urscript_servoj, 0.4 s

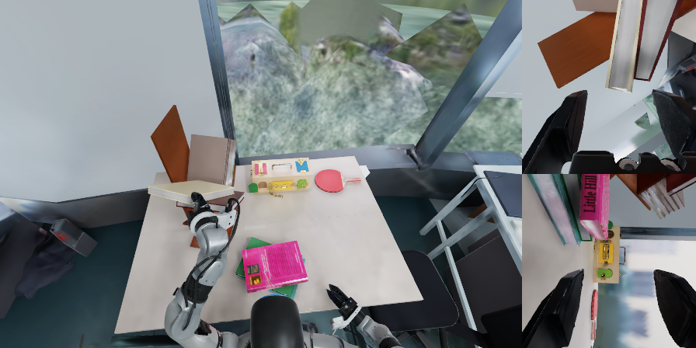R joints 44 -80 2 -10 -45 -23 -58, 188 -213 105, 79 61 -3, 2 2 100, 58. L joints -170 57 -116 23 4 27 -82, 321 205 502, 82 47 -33, -48 26 -84, 55. Camera -43 20 1044, 65 0 -76, -4 -100 -3
servoj([0.7678, -1.3965, 0.0283, -0.1758, -0.7853, -0.4012, -1.0137]) # right
rq_move(78) # right
servoj([-2.9596, 0.9994, -2.0273, 0.3930, 0.0643, 0.4637, -1.4235]) # left
rq_move(86) # left

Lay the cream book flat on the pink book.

servoj([0.9008, -1.4970, -0.1136, -0.0036, -0.7362, -0.5599, -1.1767]) # right
rq_move(77) # right
servoj([-2.9362, 0.9582, -2.0088, 0.5179, 0.0376, 0.3685, -1.4135]) # left
rq_move(89) # left
